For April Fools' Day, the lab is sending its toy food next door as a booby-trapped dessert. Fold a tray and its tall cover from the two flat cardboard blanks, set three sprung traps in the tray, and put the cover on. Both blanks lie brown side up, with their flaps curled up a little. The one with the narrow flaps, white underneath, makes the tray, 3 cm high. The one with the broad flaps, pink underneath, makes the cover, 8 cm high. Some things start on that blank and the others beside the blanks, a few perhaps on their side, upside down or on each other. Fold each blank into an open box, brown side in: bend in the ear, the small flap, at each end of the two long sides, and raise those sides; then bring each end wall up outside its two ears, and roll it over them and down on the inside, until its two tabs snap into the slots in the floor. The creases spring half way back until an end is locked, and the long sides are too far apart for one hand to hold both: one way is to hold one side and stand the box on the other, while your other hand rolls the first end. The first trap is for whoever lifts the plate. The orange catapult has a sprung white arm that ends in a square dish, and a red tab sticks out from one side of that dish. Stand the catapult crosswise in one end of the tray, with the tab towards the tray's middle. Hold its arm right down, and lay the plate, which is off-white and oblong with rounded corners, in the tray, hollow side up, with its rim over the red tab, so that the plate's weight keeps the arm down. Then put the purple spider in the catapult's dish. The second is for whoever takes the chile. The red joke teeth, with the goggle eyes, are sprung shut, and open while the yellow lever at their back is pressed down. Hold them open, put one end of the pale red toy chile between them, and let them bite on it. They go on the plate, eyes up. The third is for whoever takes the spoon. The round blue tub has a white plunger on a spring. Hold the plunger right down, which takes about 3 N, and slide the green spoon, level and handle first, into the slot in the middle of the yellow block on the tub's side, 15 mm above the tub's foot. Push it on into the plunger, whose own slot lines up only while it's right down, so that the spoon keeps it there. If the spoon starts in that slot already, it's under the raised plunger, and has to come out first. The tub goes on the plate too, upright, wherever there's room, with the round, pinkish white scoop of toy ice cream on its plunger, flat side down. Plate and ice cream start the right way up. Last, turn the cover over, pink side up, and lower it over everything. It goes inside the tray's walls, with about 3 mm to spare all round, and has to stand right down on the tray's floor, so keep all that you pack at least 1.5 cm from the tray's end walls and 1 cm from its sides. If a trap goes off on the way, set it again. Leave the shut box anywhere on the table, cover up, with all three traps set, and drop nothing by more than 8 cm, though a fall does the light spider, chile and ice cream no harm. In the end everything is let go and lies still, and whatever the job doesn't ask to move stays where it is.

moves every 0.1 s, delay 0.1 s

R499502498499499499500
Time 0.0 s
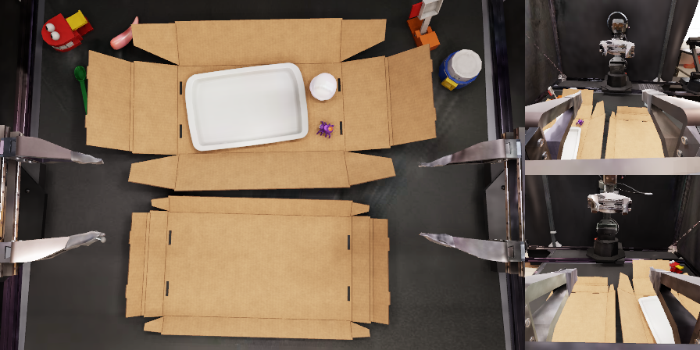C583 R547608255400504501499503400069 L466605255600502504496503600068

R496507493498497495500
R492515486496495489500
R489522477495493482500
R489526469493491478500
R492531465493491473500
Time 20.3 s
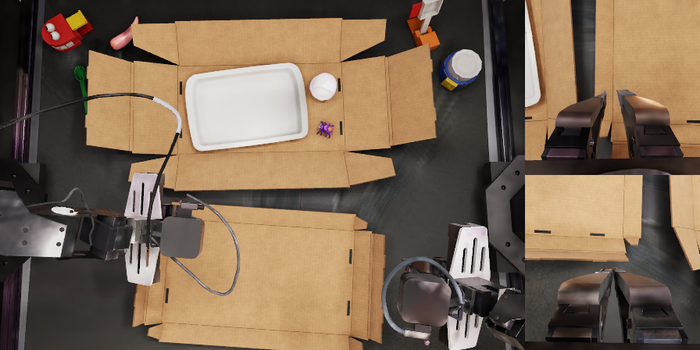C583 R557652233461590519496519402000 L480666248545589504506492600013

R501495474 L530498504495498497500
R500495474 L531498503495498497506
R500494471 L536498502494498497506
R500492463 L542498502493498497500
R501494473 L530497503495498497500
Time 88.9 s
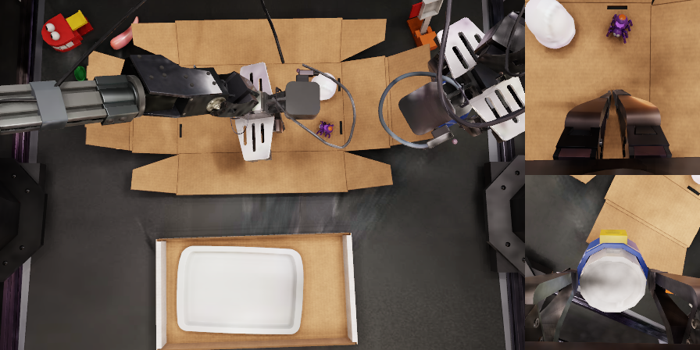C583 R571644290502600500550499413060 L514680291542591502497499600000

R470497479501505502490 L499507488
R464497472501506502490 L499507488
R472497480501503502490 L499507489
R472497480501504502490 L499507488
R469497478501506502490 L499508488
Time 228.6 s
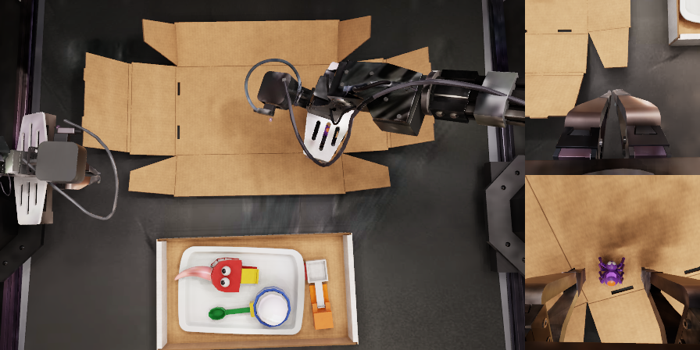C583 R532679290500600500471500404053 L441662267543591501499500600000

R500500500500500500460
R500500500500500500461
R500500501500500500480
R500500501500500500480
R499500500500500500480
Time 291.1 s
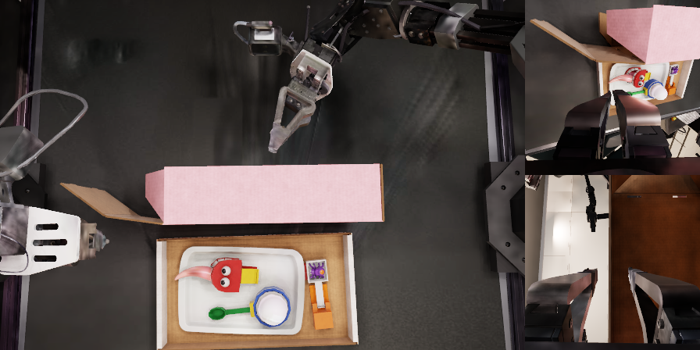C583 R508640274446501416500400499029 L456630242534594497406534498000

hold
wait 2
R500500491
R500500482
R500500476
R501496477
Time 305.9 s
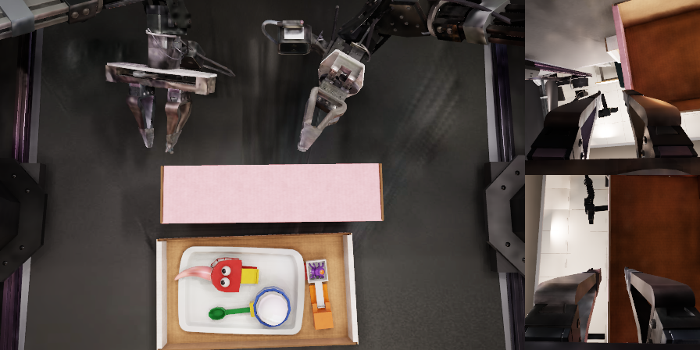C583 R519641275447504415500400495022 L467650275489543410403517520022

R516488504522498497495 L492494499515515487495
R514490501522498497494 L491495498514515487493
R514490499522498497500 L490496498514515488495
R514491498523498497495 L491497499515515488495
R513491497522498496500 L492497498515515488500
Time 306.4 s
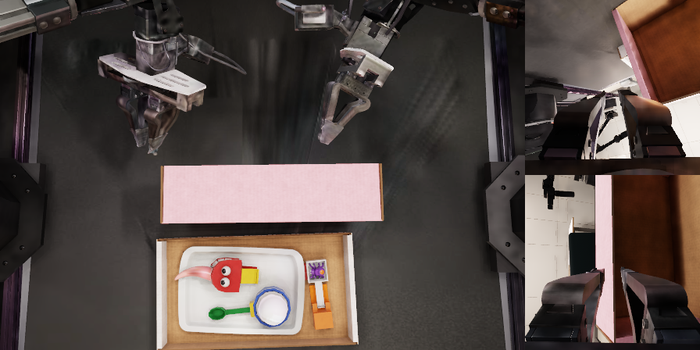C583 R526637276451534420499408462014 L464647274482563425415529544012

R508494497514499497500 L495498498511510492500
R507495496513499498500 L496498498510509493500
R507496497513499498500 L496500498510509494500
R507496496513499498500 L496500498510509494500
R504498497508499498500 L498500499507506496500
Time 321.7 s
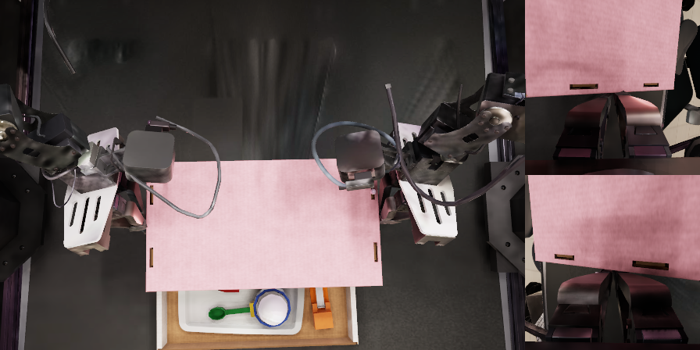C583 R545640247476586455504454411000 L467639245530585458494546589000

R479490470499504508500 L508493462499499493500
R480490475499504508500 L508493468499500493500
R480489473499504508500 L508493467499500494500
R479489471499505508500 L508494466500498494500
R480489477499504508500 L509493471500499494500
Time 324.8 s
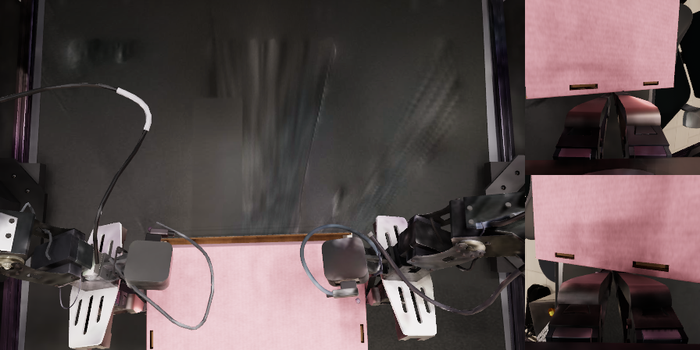C583 R543652221475585454506454412000 L465651219531585457496547588000

R482501512500505505500 L511505505500497495500
R482503512500505506500 L511507505500498495500
R483505511500505506500 L513507505500498495500
R484505511500505506500 L512507505500497495500
R483505511500505506500 L513507505500497495500
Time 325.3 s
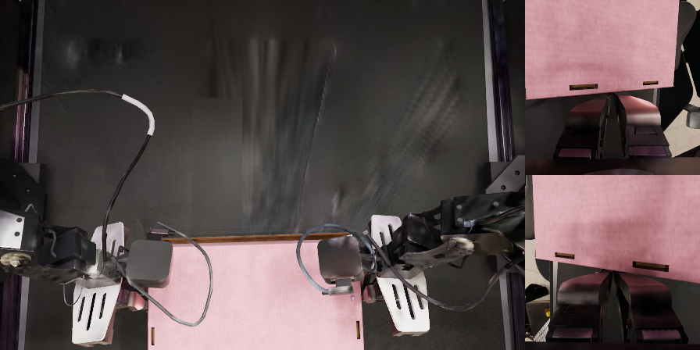C583 R542656221475585454507454412000 L464655219531585457497547588000

R483504511500506506500 L513506505500497495500
R484504511499506505500 L513505505500497495500
R484502512500505506500 L513503506500497495500
R483501512500506506500 L512503505501498495500
R483502512500506506500 L512504506501498495500
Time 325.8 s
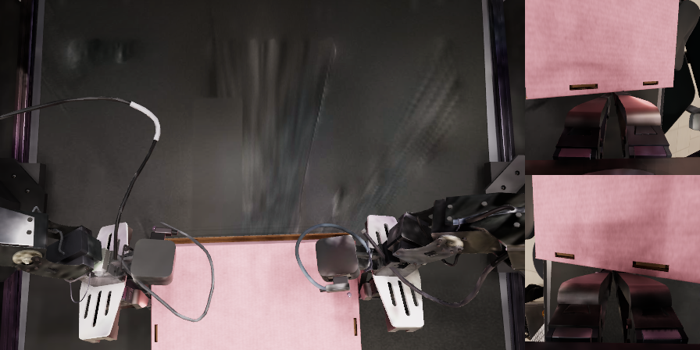C583 R542660221475585453507454412000 L464660219531584456496547588000

R484501511500506505500 L513503505501498495500
R483498512500505505500 L513501505500497495500
R484496511500505506500 L513498505500497495500
R483494512500505506500 L512496505500498495500
R483494511500506506500 L513495506501497495500
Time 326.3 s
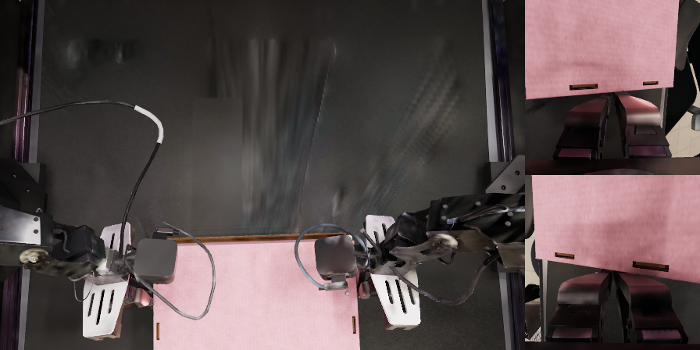C583 R542662221476585453507453412000 L464662219531584456497547588000

R483493512500506506500 L512496506501497495500
R483493512500506506500 L513495506501497495500
R483493512500505506500 L512495505500498495500
R483493511500505506500 L513495505500497495500
R484494512500505506500 L512495505501498495500
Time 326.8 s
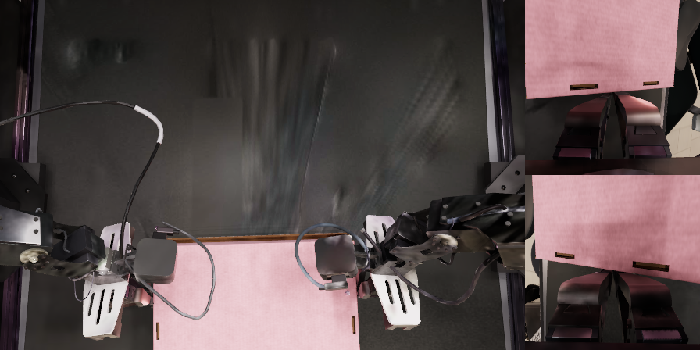C583 R542662221475585453507453412000 L464662219531584456496547588000

R483493512500506506500 L512495505501498495500
R483494512500506505500 L513495505501497495500
R483493511500506506500 L513495505500497495500
R483493512500506506500 L513495505500498495500
R484493511500506505500 L513495505500498495500
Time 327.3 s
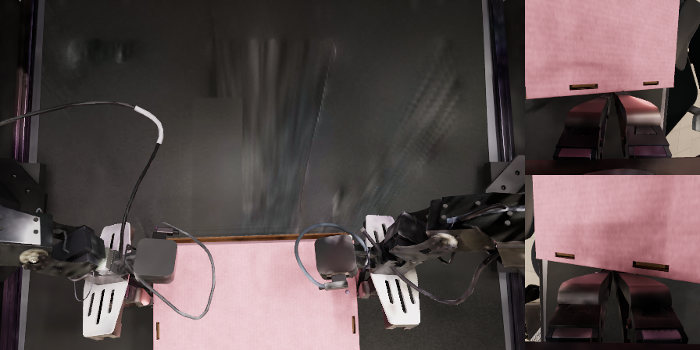C583 R542662221475585453507453412000 L464662219531584457496547588000

R484493511500505505500 L513495505500497495500
R483493512500505506500 L513495506501497495500
R483497511500506506500 L513499506501497496500
R483500511500506506500 L512503505500498496500
R483501512500506506500 L512504506500498495500
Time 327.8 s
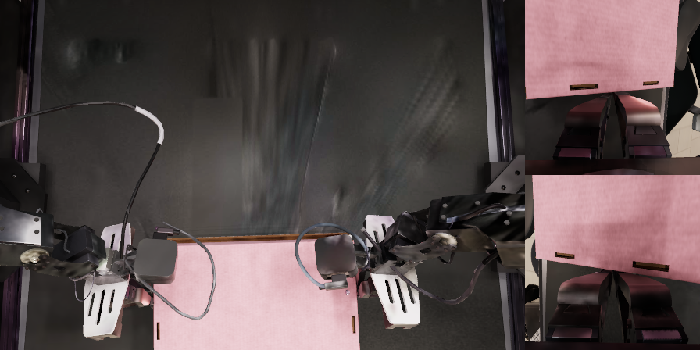C583 R542663221475585453507453412000 L464663219531585456497547588000

R483502511500506505500 L512504507501497495500
R483502511500506505500 L513504507501496495500
R483502512500506505500 L513505507501496496500
R483501512501506506500 L513502506501497495500
R484498512501506506500 L513500506501497495500
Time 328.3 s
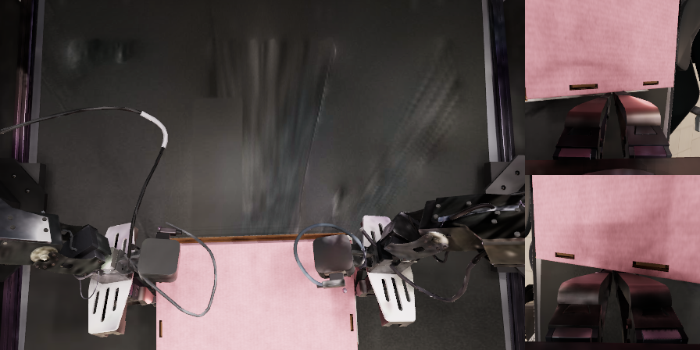C583 R542667221476585453507453412000 L464666219531584456496547588000

R483495512501506506500 L512497506501497495500
R484495512500506505500 L512497506501498495500
R484495512501505505500 L513497506501498495500
R483495512501506506500 L512497506501497496500
R483495512501506505500 L512497507501497496500
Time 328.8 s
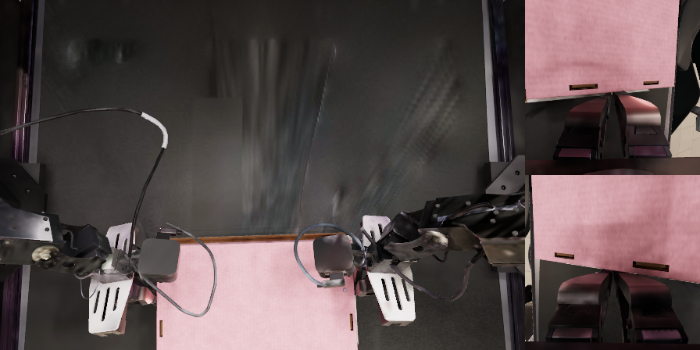C583 R542667221475585453507453412000 L464666218531584456497547588000

R483495512501505505500 L512497507501497496500
R484495512501505505500 L513497506501497496500
R483494512501505506500 L512497506501497496500
R483495512501506505500 L512497506501497496500
R490495511501506505500 L506497505501497496500
R496495510501505505500 L500497505501497496500
R501494510501505506500 L493497504501498496500
R508494506500504504500 L487497501500499497500
R519485503500502503518 L478488500500499498518
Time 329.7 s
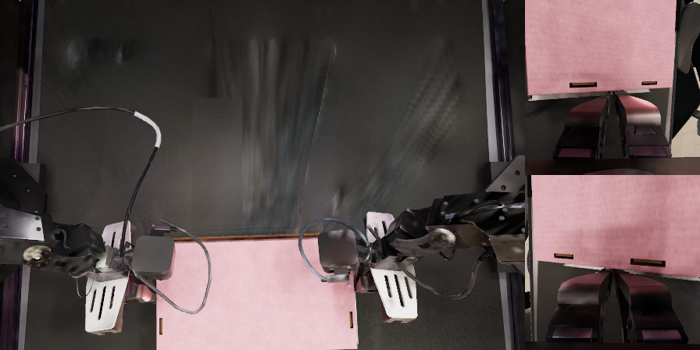C583 R543666222471584454505454411000 L463665220535584458496546589000

R525475502500501502518 L471478498500500499518
R527467502500501502532 L468472499501501499532
R528465501500500502520 L468471500501502499520
R529466500500499502529 L468471501502503499529
R530467500500499501520 L468471501502503500520
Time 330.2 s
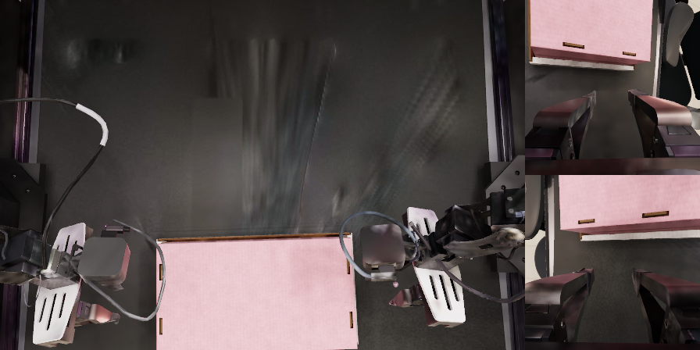C583 R553655224469584455503453412040 L452654219537583458494548588039

R520480500500499501511 L479483500501503500511
R509492499 L491493500
R502499499
hold
L502500499
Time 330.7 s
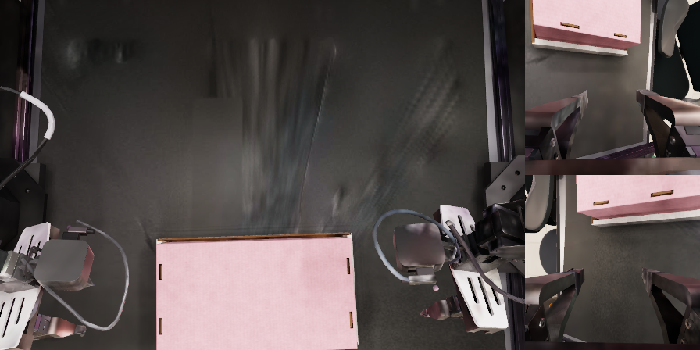C583 R559648224469584455504454411055 L445648219536583458496547588054

L502500499
L502500499
hold
hold
hold
hold
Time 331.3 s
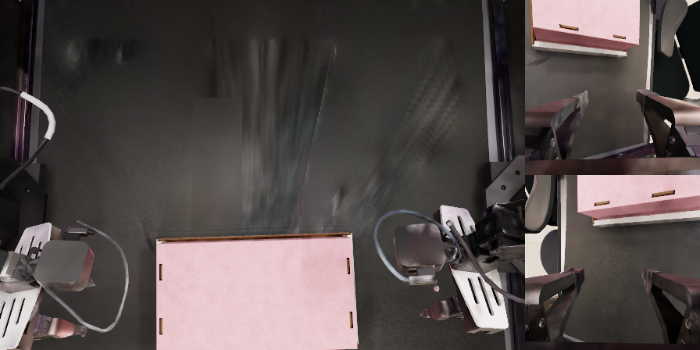C583 R559648224468583454504453412055 L446648219536583458497547588054

hold
hold
hold
hold
hold
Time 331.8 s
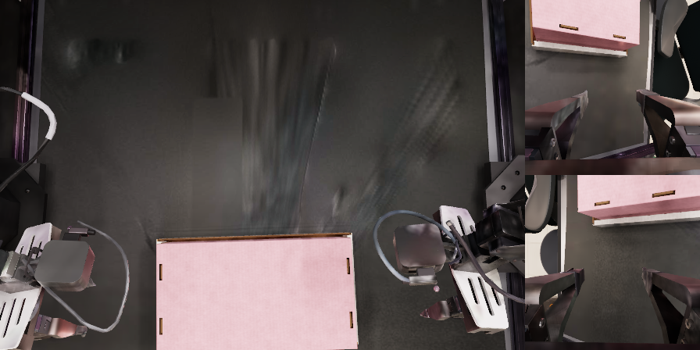C583 R559648224468583454504453412055 L446648219536583457497547588054

hold
hold
hold
hold
hold
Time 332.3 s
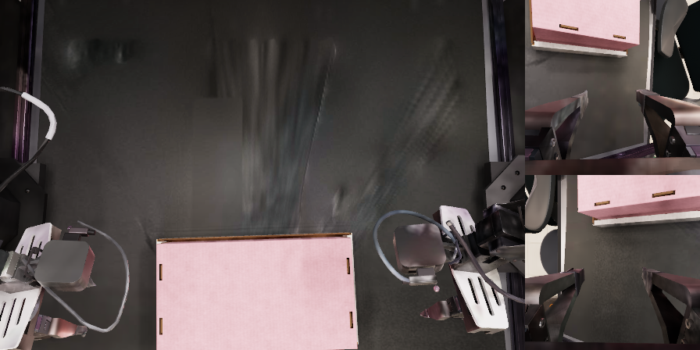C583 R559648224468583454504453412055 L446648219536583458497547588054

hold
hold
hold
hold
hold
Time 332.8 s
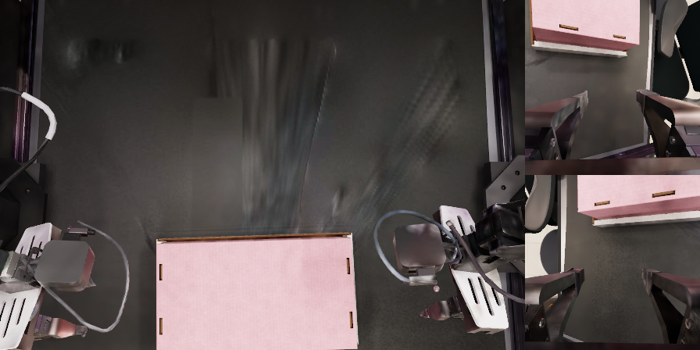C583 R559648224468583454504453412055 L446648219536583458497547588054

done
